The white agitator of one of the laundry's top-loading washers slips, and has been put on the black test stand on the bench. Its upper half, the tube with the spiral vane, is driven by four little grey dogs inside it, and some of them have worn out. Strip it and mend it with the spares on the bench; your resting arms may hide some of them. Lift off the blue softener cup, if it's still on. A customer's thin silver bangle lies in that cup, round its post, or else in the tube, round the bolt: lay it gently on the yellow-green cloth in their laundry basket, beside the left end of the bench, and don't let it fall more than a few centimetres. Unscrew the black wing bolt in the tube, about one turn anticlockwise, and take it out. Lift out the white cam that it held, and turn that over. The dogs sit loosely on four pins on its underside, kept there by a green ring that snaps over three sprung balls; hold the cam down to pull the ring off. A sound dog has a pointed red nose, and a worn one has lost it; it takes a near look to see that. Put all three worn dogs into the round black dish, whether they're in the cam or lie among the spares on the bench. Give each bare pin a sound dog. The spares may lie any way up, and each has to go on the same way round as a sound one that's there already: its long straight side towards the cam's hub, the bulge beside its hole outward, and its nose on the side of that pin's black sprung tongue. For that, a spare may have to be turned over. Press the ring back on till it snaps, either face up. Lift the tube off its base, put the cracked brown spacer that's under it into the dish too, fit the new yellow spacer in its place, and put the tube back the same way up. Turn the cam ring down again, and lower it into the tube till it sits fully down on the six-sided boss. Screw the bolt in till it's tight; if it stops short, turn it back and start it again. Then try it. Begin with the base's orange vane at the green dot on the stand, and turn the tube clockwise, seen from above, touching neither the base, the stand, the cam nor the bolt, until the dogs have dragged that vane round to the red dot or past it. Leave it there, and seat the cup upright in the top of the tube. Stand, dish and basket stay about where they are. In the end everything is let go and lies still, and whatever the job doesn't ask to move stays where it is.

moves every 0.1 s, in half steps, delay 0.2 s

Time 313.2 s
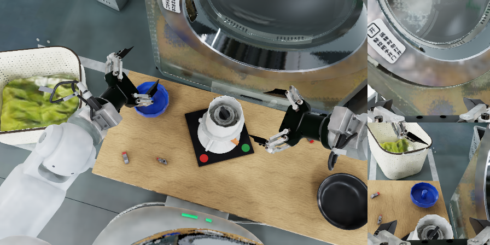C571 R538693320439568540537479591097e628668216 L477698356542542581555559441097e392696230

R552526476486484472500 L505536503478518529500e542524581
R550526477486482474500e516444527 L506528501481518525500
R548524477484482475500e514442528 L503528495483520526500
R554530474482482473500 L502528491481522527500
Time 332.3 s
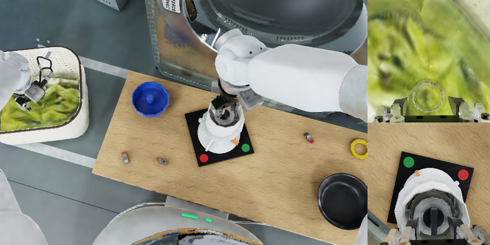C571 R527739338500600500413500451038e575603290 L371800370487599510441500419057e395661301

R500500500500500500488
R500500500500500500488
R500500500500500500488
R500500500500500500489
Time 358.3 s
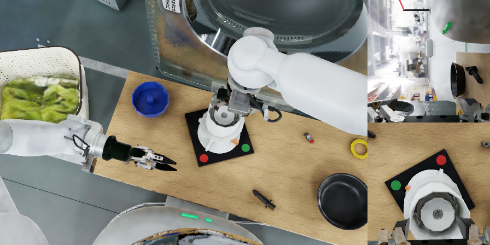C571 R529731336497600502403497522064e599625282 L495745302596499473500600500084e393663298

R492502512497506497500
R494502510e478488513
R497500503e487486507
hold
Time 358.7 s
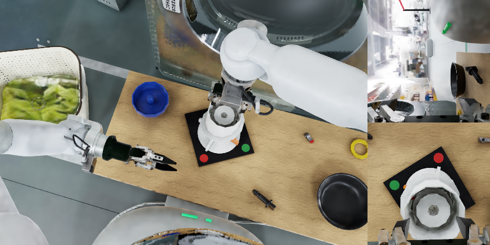C571 R527731338499600500404499526064e595625285 L495745302596499473500600500084e393663298

hold
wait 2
R500520500
R500536500
R502532498
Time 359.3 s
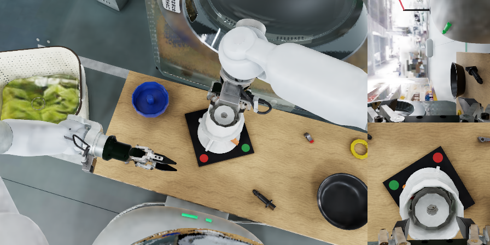C571 R527731338499600500404499527064e594624285 L495745302596499473500600500084e393663298

R502526498
R500524500
R500526498
R500514500
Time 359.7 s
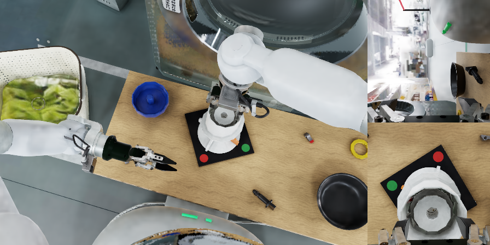C571 R527737338500600500404499527064e593627286 L495745302596499473500600500084e393663298

R500512500
R500514502
R500518500
R502518500
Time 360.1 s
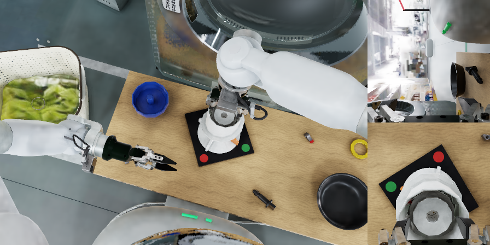C571 R527740338500600500404499527064e593629286 L495745302596499473500600500084e393663298

R502516500e500522500
R502510500e502520500
hold
hold
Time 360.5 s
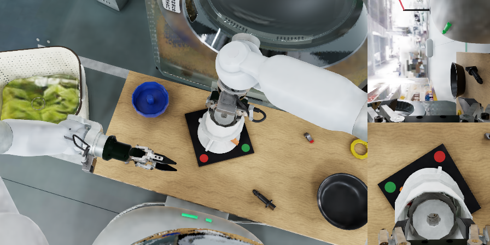C571 R527743338500600500404500526064e592631286 L495745302596499473500600500084e393663298

hold
hold
R502500500500500498478
R500500500500500500478
R498500500500500500484
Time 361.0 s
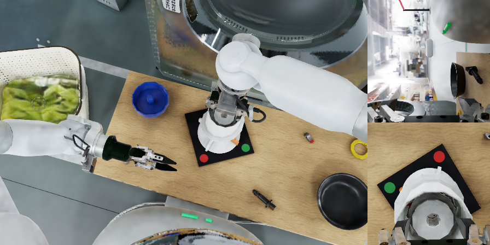C571 R527743338500600500404500527061e593632286 L495745302596499473500600500084e393663298

R500500498498500500487
R500500498500500500487
R500500500500500500487
hold
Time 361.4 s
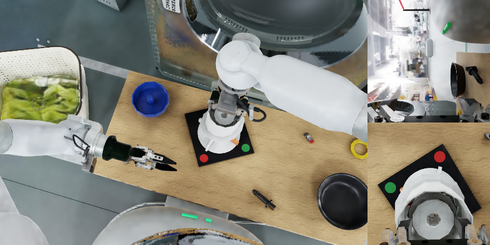C571 R527743338500600500404500527056e593632286 L495745302596499473500600500084e393663298

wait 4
R500470500 L527500492
R500440500 L554500484
R500422500 L571494478
R500452502 L546494484
R500452500 L517496492e496510491
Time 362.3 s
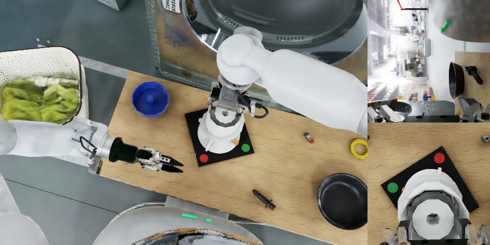C571 R527736338500600499404500527056e593629286 L501745301596501473499600500084e394663298

R501438494501500504490 L502498500e492508490
R498434502503500505490
R502452491505500513490
R502462479507500521490e556474457
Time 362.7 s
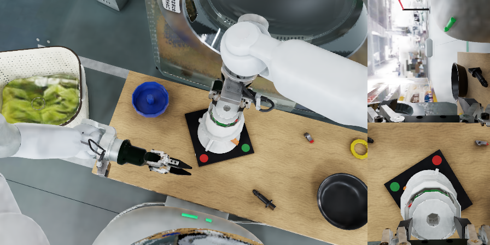C571 R527725337498600500404498527056e597623283 L505745299596500473500600500084e395665298

R505476468508500529490e578490436
R508492461511500532490
R511504455510502537490
R509500455508502537490
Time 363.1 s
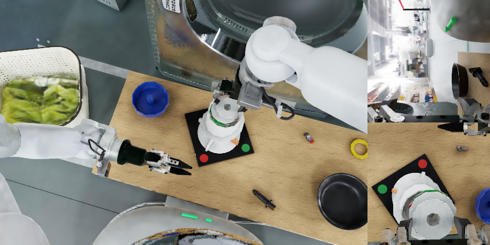C571 R526719334482598505405481526056e608620274 L505745299596500473500600500084e395665298

R509500457510502537490
R505500458510500537490
R507500456508502537490
R507498459510502537490
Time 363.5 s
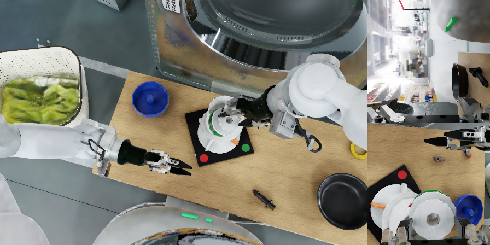C571 R527719325456589512414455523056e623628256 L505745299596500473500600500084e395665298

R509500457510502537490
R509500457508502537490
R509502459510502535490 Le494506491
R510504461510502535490 Le494506491
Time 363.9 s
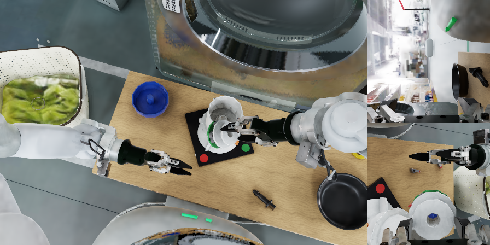C571 R527720317434573518429432519056e632635238 L505745299596500473500600500084e394665298

R507514459508502537490
R512528461508504535490
R514548460507504533490
R510558463508502535490
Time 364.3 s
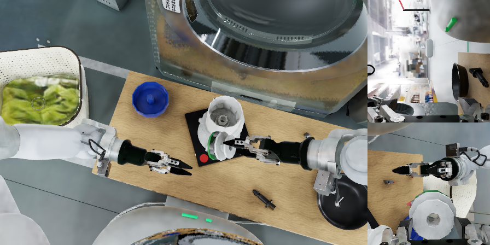C571 R527721309417551523451414513056e635641225 L505745299596500473500600500084e394666297

R509544477504502520490
R505546478504502520490
R501540475508500529490
R504552472502500520490
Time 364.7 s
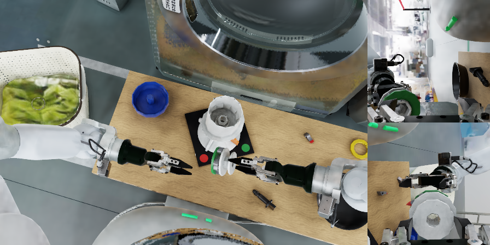C571 R528729302408528527472404507056e634649223 L505744299596499473501600500084e394666297

R500540484504500518490
R497532486506500519490
R498538480505500515490
R499528486505500513490
